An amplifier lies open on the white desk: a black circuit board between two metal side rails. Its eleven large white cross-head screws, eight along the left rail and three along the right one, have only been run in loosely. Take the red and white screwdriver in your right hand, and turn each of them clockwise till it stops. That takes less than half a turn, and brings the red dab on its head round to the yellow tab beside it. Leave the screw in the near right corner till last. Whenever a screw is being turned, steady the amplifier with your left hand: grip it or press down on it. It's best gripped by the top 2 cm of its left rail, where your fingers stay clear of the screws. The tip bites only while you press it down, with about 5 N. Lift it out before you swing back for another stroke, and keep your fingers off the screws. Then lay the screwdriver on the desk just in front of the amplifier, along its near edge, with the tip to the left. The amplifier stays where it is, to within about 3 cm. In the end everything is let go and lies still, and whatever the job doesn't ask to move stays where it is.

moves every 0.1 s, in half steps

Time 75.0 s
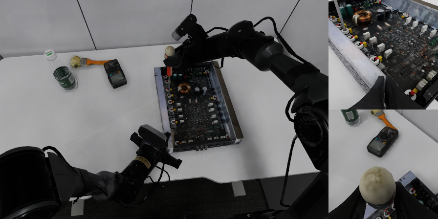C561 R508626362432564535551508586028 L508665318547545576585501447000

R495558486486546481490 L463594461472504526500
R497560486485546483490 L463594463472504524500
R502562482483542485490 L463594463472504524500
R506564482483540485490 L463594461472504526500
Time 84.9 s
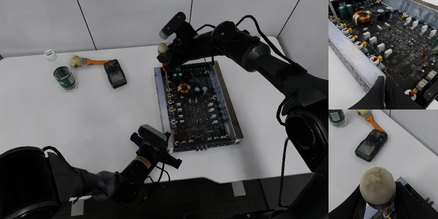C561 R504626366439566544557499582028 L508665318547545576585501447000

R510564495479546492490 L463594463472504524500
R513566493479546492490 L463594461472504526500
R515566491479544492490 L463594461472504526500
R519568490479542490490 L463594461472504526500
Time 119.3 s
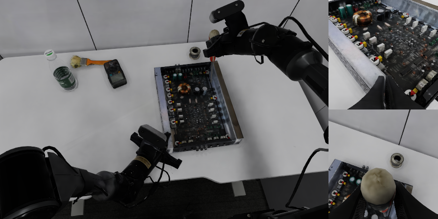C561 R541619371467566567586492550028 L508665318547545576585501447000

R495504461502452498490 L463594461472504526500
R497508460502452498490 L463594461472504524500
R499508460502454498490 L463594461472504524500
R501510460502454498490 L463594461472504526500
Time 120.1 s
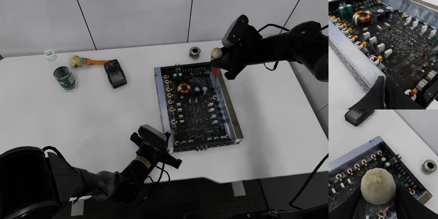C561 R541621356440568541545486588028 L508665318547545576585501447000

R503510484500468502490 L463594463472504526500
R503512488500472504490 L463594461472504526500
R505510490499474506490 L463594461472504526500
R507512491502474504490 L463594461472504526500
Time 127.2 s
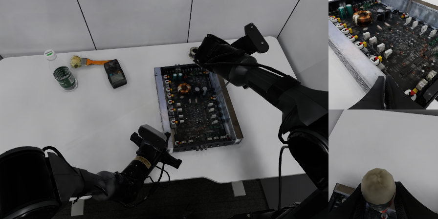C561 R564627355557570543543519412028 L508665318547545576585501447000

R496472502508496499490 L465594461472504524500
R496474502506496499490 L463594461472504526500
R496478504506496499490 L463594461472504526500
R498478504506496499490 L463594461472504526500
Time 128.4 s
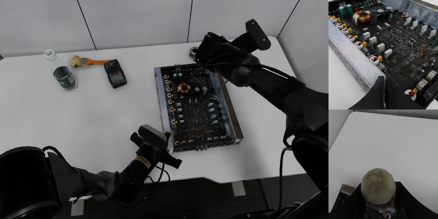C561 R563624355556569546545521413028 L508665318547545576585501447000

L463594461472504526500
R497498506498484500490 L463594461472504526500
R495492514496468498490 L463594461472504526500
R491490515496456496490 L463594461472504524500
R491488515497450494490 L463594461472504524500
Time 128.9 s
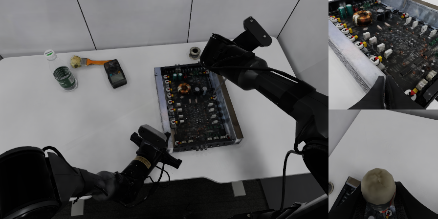C561 R561622357548569554559520422028 L508665318547545576585501447000

R493490511497450494490 L463594463472504526500
R493492509497450494490 L463594463472504526500
R492492505497450492490 L463594461472504526500
R490494501497450492490 L463594461472504524500
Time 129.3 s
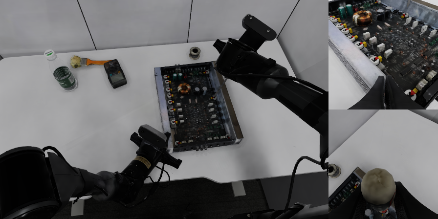C561 R560620358535568564578516440028 L508665318547545576585501447000

R488496497497450494490 L463594461472504524500
R487496493498450496490 L463594461472504526500
R485498487498450496490 L463594461472504526500
R483498485498450496490 L463594461472504526500
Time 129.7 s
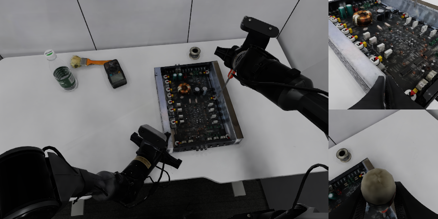C561 R559619356520568571592511464028 L508665318547545576585501447000

R482498480500450496490 L463594461472504524500
R482498478500450498490 L463594461472504524500
R480496476502450498490 L463594461472504526500
R480496474502450498490 L463594461472504526500
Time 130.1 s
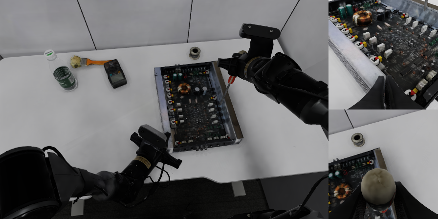C561 R557619352502569572599508490028 L508665318547545576585501447000

R480494472504452496490 L463594463472504526500
R482494472506452497490 L463594463472504526500
R482494472506454499490 L463594461472504524500
R484494473506456501490 L465594461472504524500
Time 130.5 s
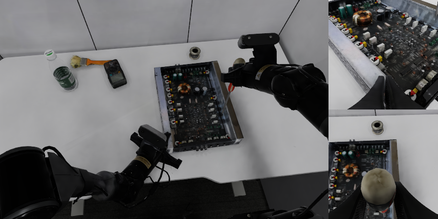C561 R554620346484570570598504518028 L508665318547545576585501447000

R484492471508456501490 L463594461472504524500
R485494467508454499490 L463594461472504526500
R487498461506454499490 L463594461472504526500
R487500459506452499490 L463594461472504526500
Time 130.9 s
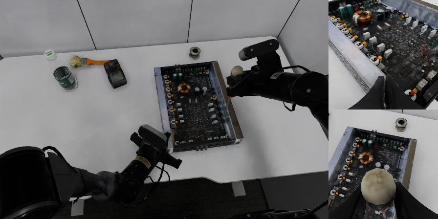C561 R552620339467569564590502544028 L508665318547545576585501447000

R489502459506452501490 L463594461472504526500
R492502457506454501490 L463594461472504524500
R492504457504454500490 L463594463472504524500
R494504457504454500490 L463594463472504526500
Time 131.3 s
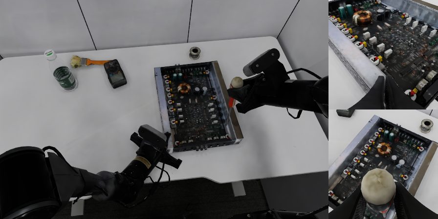C561 R551621331452569554574500567028 L508665318547545576585501447000

R495504459506454501490 L463594461472504526500
R495506461506454503490 L463594461472504526500
R494504475504470504490 L463594461472504524500
R496508480501472506490 L463594461472504524500
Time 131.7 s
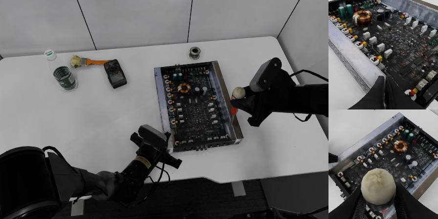C561 R551621325442569543556495583028 L508665318547545576585501447000

R497510484499476506490 L463594461472504526500
R499510486499474506490 L463594461472504526500
R499504492499482506490 L463594461472504526500
R499502494501484506490 L463594461472504526500
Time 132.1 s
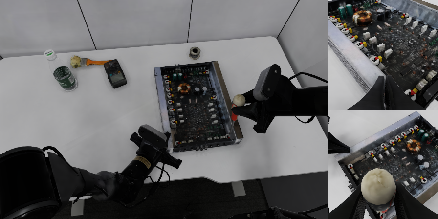C561 R551623321437569535544495590028 L508665318547545576585501447000

R500502496501482506490 L463594461472504524500
R502504496501480506490 L463594461472504524500
R503504494501478506490 L463594463472504524500
R502502498502486504490 L463594463472504526500
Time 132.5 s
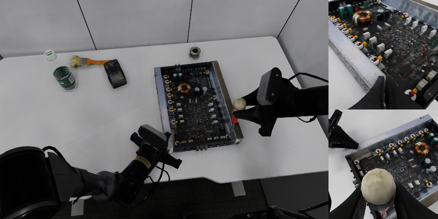C561 R551624319433569528533495594028 L508665318547545576585501447000

R502498502502492504490 L463594461472502526500
R499496506 L463594461472504526500
R499496508499500506490 L463594461472504524500
R499498510499502506490 L463594463472504524500
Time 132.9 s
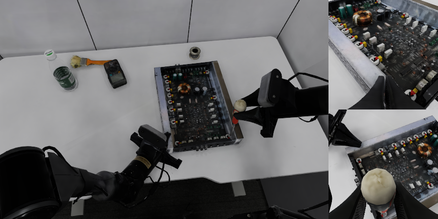C561 R551624318433569526531494595028 L508665318547545576585501447000

R499498510499502506490 L463594461472504526500
R499496508499502506490 L463594461472504526500
R499494506 L463594461472504526500
R498494504 L463594461472504526500
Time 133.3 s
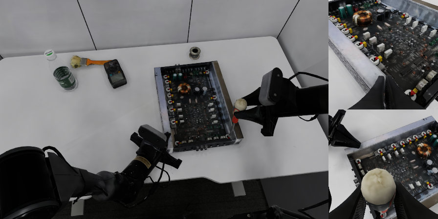C561 R551624319432568526531495595028 L508665318547545576585501447000

R498496504 L463594461472504524500
L463594461472504524500
L463594463472504526500
L463594463472504526500
L463594461472504526500
R500508500496500502490 L463594461472504524500
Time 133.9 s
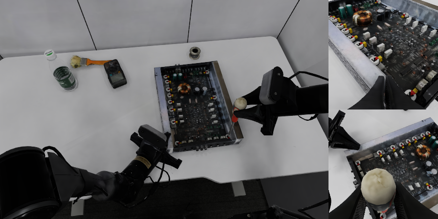C561 R551624319431568526532495595028 L508665318547545576585501447000

R500514502494500503490 L465594461472504524500
R502520500492500501490 L463594461472504526500
R502522498492500501490 L463594461472504526500
R505526492490500497490 L463594461472504526500
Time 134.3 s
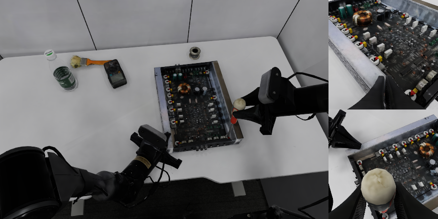C561 R551626320430567524531499595028 L508665318547545576585501447000

R509532489490498495490 L463594461472504524500
R507528493490514495490 L463594461472504524500
R506528499490532495490 L463594463472504526500
R506528501488546495490 L463594463472504526500
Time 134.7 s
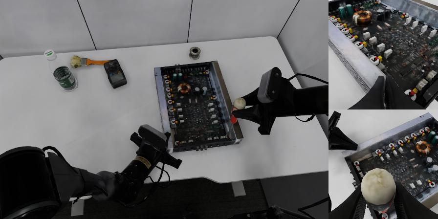C561 R552626321432567529539499592028 L508665318547545576585501447000

R508528501488550495490 L463594461472504526500
R508530501488550495490 L465594461472504524500
R510530501488550495490 L463594461472504524500
R510532499488552497490 L463594461472504526500
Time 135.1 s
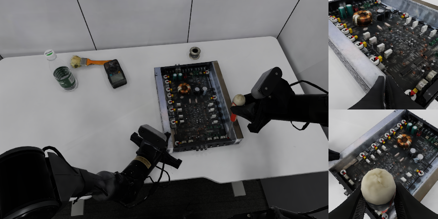C561 R552626324443568546563501578028 L508665318547545576585501447000

R512532497488552497490 L463594461472504526500
R512534495488550497490 L463594461472504526500
R511534493488550497490 L463594461472504524500
R513536491486548497490 L463594463472504524500
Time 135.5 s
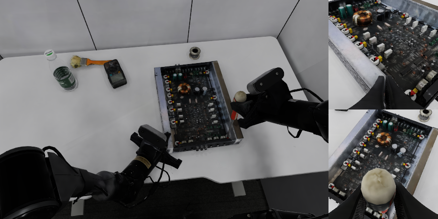C561 R554627326457568559582502557028 L508665318547545576585501447000

R513538487486544497490 L463594463472504526500
R513540485486538499490 L463594461472504526500
R514540481486534497490 L463594461472504526500
R512542479486530497490 L465594461472504524500
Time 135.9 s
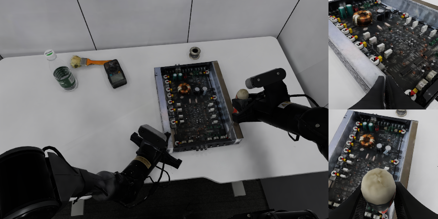C561 R555627327471569566593503538028 L508665318547545576585501447000

R512542477484528497490 L463594461472504524500
R514544475484524497490 L463594461472504526500
R514544475484524495490 L463594461472504526500
R514544475486522495490 L463594461472504526500
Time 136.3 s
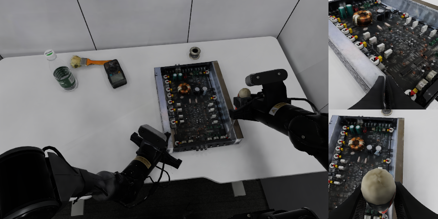C561 R557627328480569570597503524028 L508665318547545576585501447000

R516544473486522495490 L463594461472504524500
R518542475486524495490 L463594463472504524500
R518542475486524495490 L463594463472504526500
R520540478488528495490 L463594461472504526500
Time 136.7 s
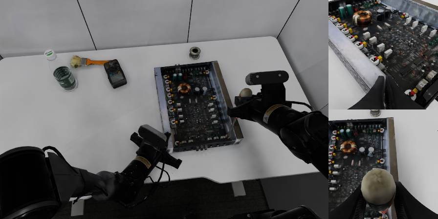C561 R558627328489569572599503512028 L508665318547545576585501447000

R522538478488530495490 L463594461472504526500
R522536480490534495490 L463594461472504524500
R524532480490538495490 L463594461472504524500
R524528482492544497490 L463594461472504526500
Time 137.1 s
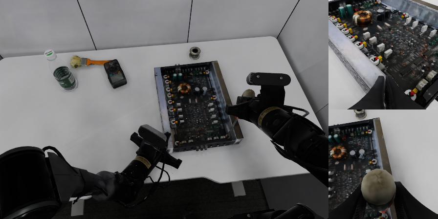C561 R560626327500568573600504496028 L508665318547545576585501447000

R523526484492548497490 L463594461472504526500
R522526482494550497490 L463594461472504526500
R522524482496552498490 L463594461472504526500
R520524482496552498490 L463594461472504524500
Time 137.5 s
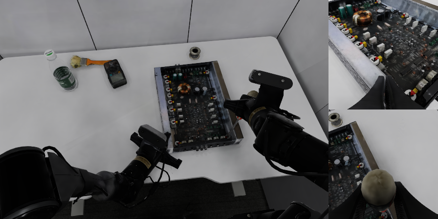C561 R562626326519569570595505469028 L508665318547545576585501447000

R516522479496552500490 L463594461472504524500
R514522479496550498490 L463594463472504526500
R510520479496548498490 L463594463472504526500
R508520479498546498490 L463594461472504526500
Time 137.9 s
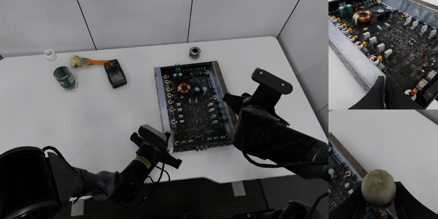C561 R564626324538568562582507443028 L508665318547545576585501447000

R506518478498546498490 L465594461472504524500
R505502490502532498490 L465594461472504524500
R502486502506516497490 L463594461472504526500
R502480502508504501490 L463594461472504526500
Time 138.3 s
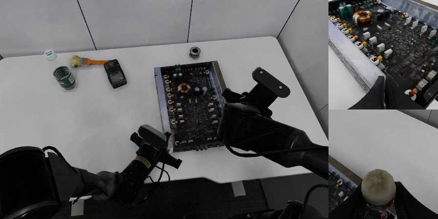C561 R565626323548568555571507430028 L508665318547545576585501447000

R504470500511498507490 L463594461472504526500
R504474502510498505490 L463594463472504524500
R502478502510498503490 L463594463472504524500
R500484504506496501490 L463594461472504526500
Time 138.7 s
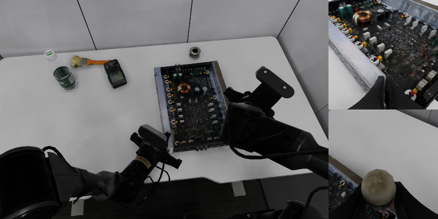C561 R565625322547568556570510429028 L508665318547545576585501447000

R502486504506498501490 L463594461472504526500
R502486504506496501490 L463594461472504526500
R501486506506496499490 L463594461472504524500
R499488506506498499490 L463594461472504524500
R499492506 L463594461472504526500
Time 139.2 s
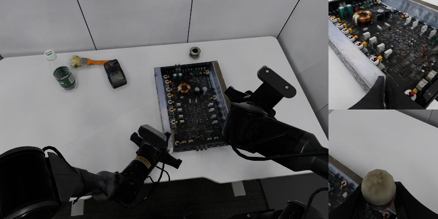C561 R565624322546568557570511430028 L508665318547545576585501447000

R500494504 L463594461472504526500
R500496502 L463594461472504526500
L463594461472504524500
L463594463472504524500
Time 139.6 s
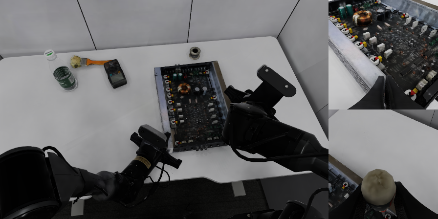C561 R565623323546567558571512431028 L508665318547545576585501447000

L463594461472504526500
L463594461472504526500
R505484508496500504490 L467576465474504524500
R510466519491498507490 L471558467474504524500
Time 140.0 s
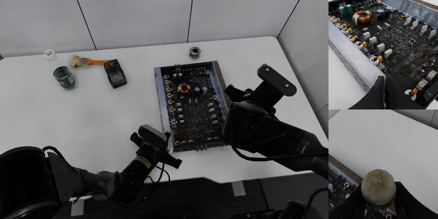C561 R565622324546567558571512430028 L508665318547545576585502447000

R512456523487498511490 L474530472474504522500
R512458523485498511490 L476502474476502518500
R507470517487498511490 L478492478483502515500
R504492496486502519490 L479468482489502507500
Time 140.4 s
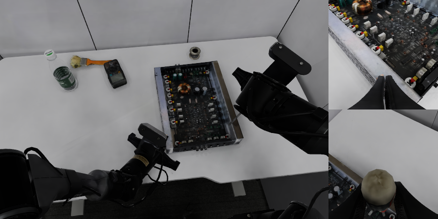C561 R567615327542573555570512430028 L506664315543555571584503447000

R504512478484504527490 L483440487498502502500
R502518474485506529490 L487434491502502498500
R496522476483506533490 L477434484502502498540
R492524475483506535490 L466434475502502496540
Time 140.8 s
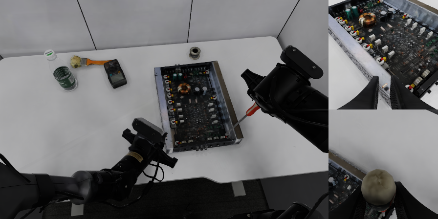C561 R569617322534583545564514425028 L503653314544553573585502447021

R488522481483504531490 L466444473502502498540
R483520483485504533490 L457450468502502496540
R485520483485506535490 L447454461504502498540
R485516485487506533490 L449462461502502498538
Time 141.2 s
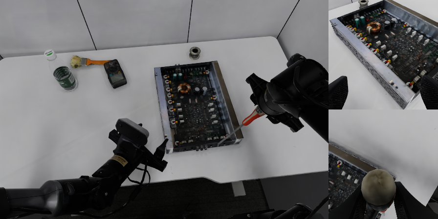C561 R569621318523591534558515420028 L497644309546550574585501447084

R485516483487506533490 L443466461504504498522
R486516481487508535490 L435468458504502496508
R487514483487508533490 L441474461
R490520473485510537490 L441476463504502498500
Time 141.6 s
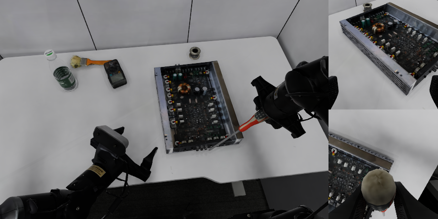C561 R569624314509596526550518415028 L488639303547547574584500446099

R493528461482512541490 L439478465504500498500
R494538447480514542490 L443484467
R491544441478516544490 L452488474504500498500
R485552442478516546490 L471494483
